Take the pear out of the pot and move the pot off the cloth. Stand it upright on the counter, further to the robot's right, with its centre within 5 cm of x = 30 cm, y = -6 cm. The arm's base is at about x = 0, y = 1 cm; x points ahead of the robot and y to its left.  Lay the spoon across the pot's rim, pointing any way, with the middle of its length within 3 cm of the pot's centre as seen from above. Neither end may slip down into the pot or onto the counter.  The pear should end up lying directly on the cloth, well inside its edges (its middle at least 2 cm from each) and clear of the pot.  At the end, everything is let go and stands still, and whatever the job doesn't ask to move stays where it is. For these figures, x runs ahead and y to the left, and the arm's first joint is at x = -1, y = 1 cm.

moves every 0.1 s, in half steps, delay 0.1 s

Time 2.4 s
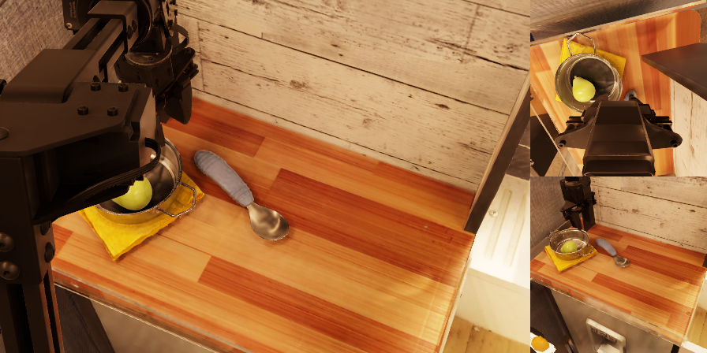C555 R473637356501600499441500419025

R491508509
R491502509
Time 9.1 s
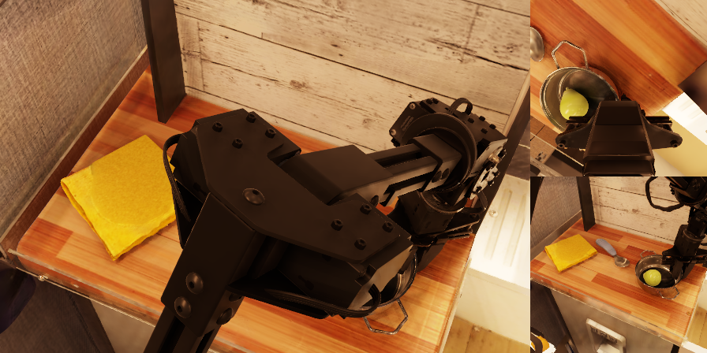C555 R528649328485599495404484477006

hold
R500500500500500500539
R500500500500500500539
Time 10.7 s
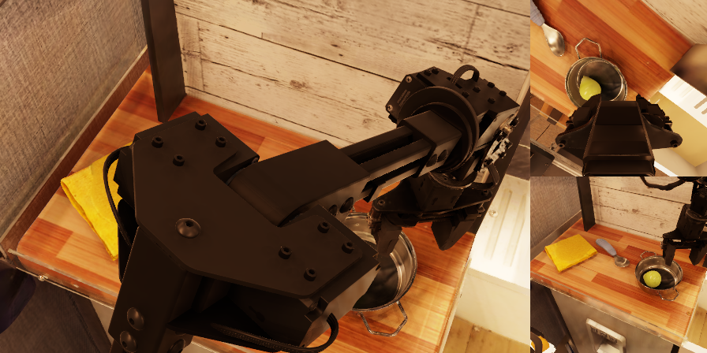C555 R526637326489599497402489481044

R436510499503494484500
R462520499501496490500
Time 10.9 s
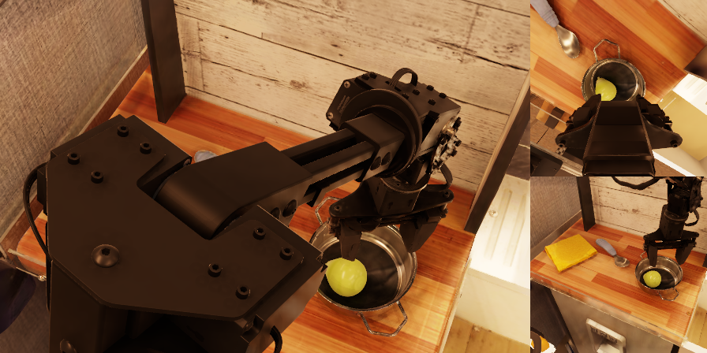C555 R519637325495600498402495481044

R484522501500496494500
R494514502
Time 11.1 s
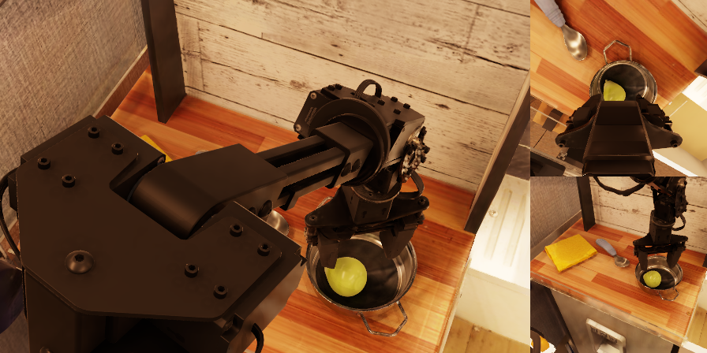C555 R517639325498600499402498481044

R494506500
R494502502
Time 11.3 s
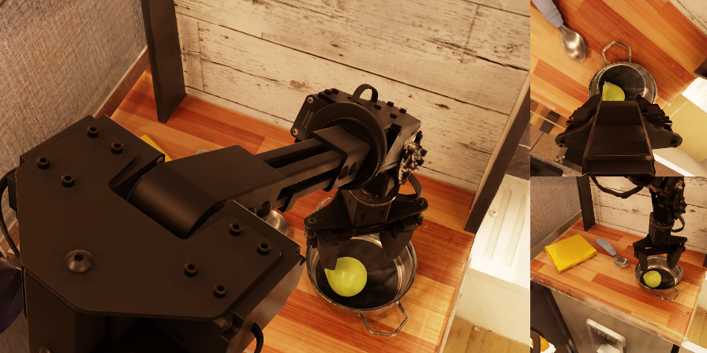C555 R517639325499600500402499481044

R494502502
R496502502
R494502502
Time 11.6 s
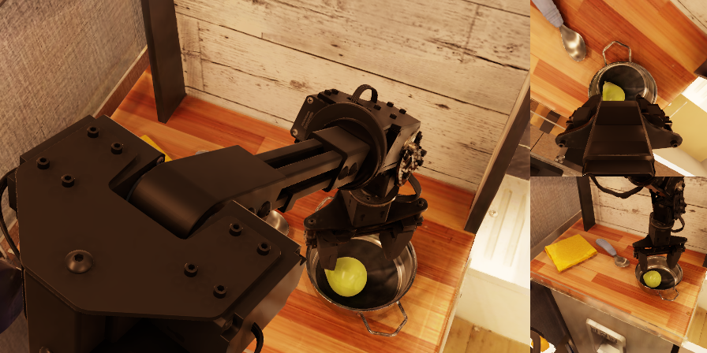C555 R517639325499600500402499480044

R496500502
hold
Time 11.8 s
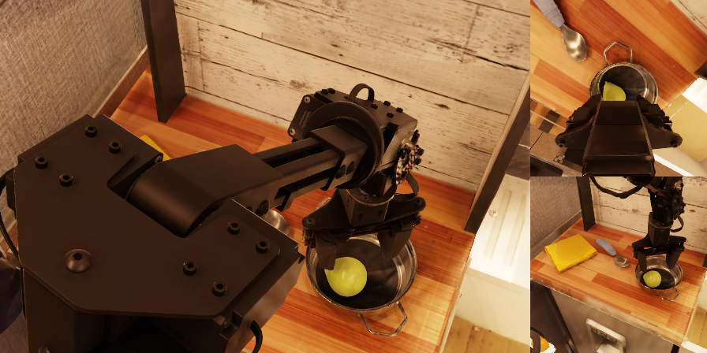C555 R516640325500600500402500480044

hold
hold
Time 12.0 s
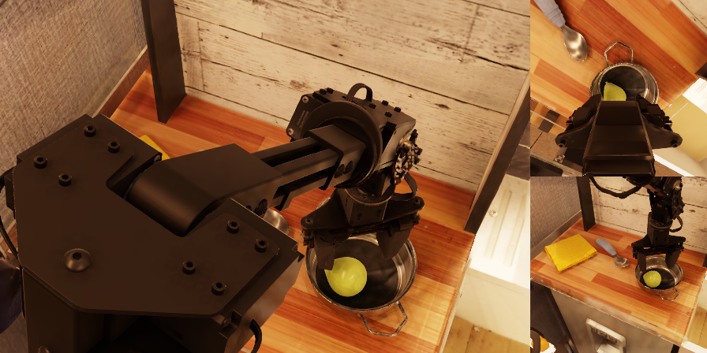C555 R516640325500600500402500479044

R505508492
R509518485
R507526484
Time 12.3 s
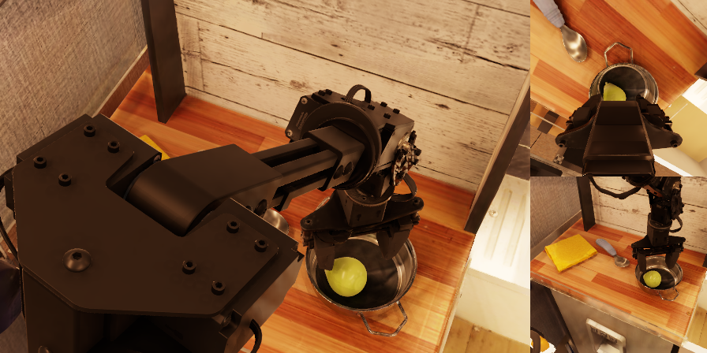C555 R516640325500600500402500479044

R505532490
R505532490
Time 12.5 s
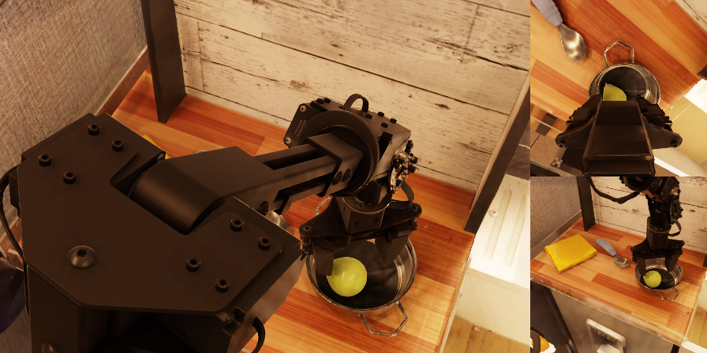C555 R516642325501600501402501480044

R505528490
R505522492
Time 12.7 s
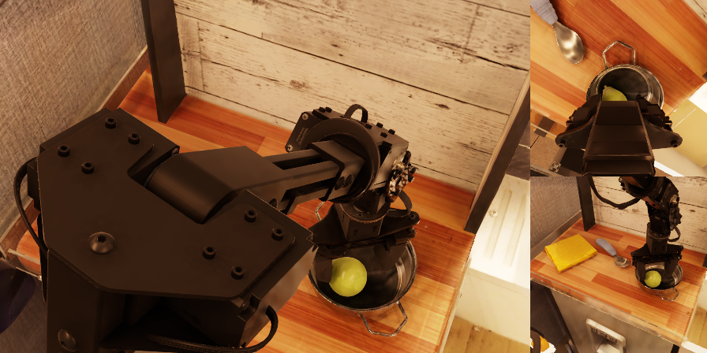C555 R516645325501600501402501480044

R505518492
R503514492
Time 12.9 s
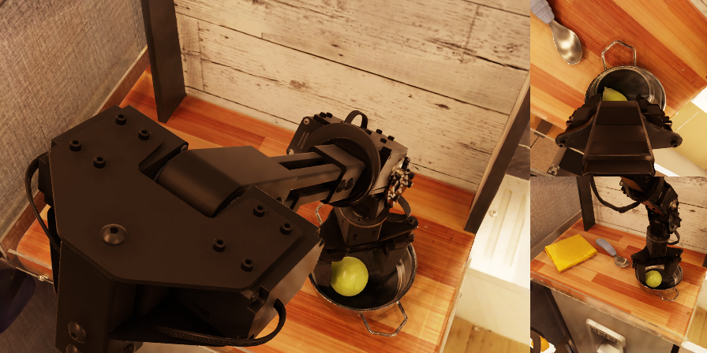C555 R516646325501600501402501480044

R504508494
R505506492
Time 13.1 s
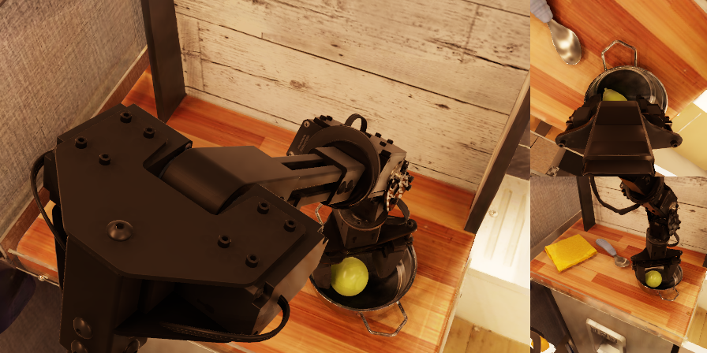C555 R516647325501600500402501480044

R504504494
R504504494
R504504494
R504502494
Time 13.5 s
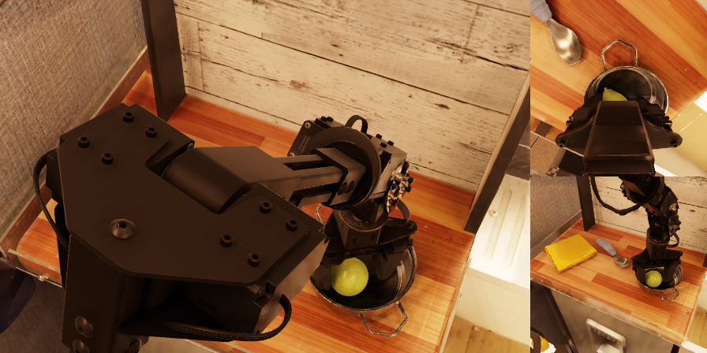C555 R516648324500600500402500480044

R502502496
hold
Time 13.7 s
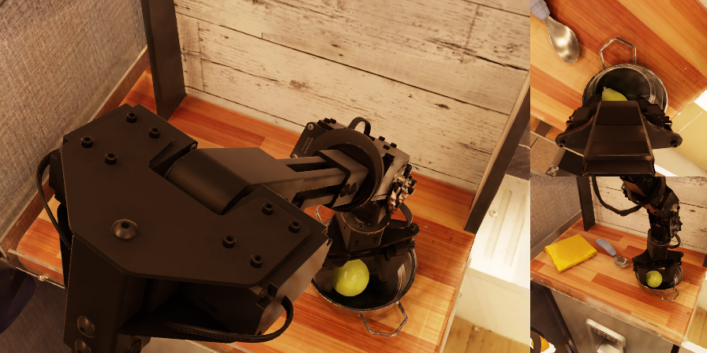C555 R516648324500600500402500480044

hold
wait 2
R500500500500500500479
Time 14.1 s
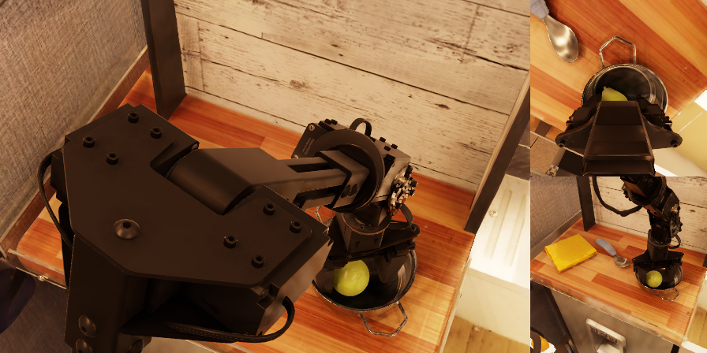C555 R517648324500600500402500480044

R500500500500500500479
R500500500500500500488
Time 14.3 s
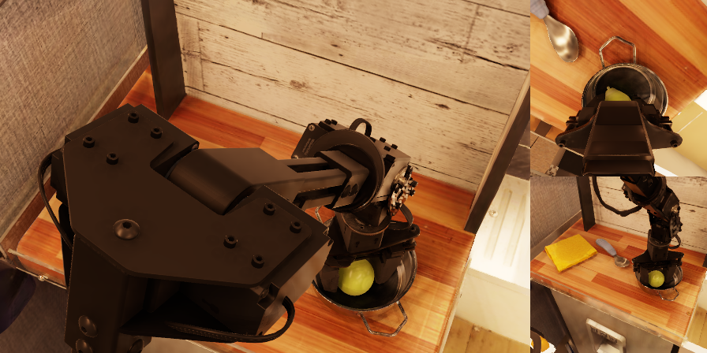C555 R517648324500600500402500480033

R500500500500500500491
R500500500500500500492
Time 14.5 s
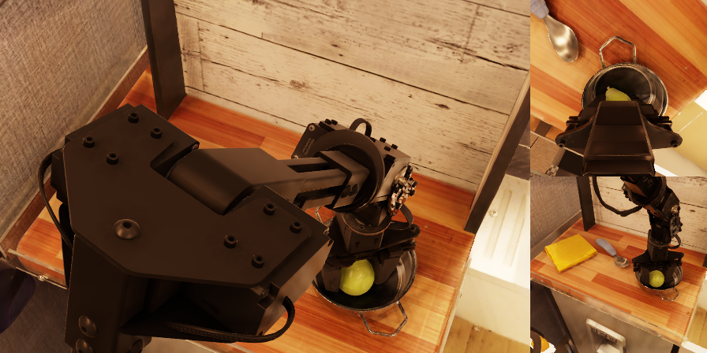C555 R517648324500600500402500480031

R500500500500500500492
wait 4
R500480500
R500462500
R493432508
R487408515504498496490
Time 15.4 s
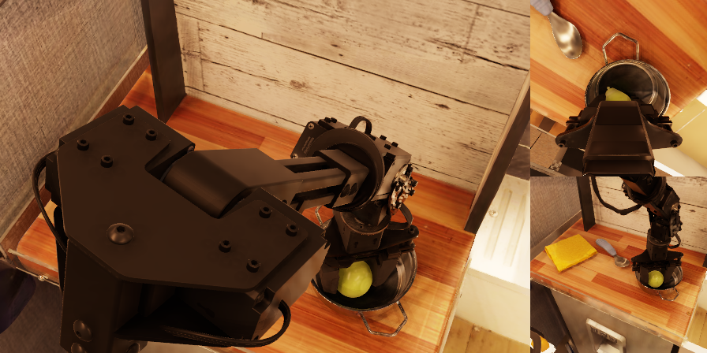C555 R516646322498600497402497480031

R453428537506492496490
R418458552504486496490
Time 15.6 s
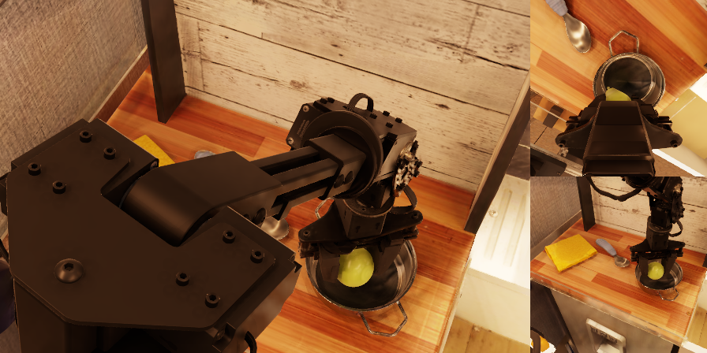C555 R514638323498600497402498480031

R394484557502482498490
R388492556502480498490
